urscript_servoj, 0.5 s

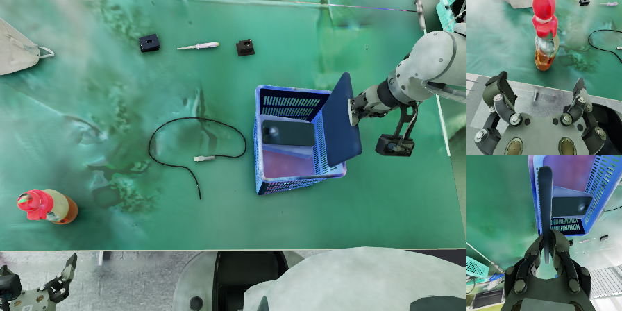R joints 24 -49 -30 -97 -136 -43 -50, 419 -156 214, 0 17 -99, -1 99 17, 8. L joints 46 7 49 -106 -4 8 78, 116 528 138, 88 15 -46, 17 -99 0, 115. Camera 151 195 853, 26 -10 -96, -3 -100 10
servoj([0.4241, -0.8608, -0.5284, -1.7011, -2.3810, -0.7514, -0.8804]) # right
rq_move(238) # right
servoj([0.8089, 0.1179, 0.8592, -1.8494, -0.0640, 0.1371, 1.3593]) # left
rq_move(11) # left

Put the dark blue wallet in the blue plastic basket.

servoj([0.3173, -0.9026, -0.5823, -1.6980, -2.3315, -0.7265, -0.7012]) # right
rq_move(255) # right
rq_move(12) # left
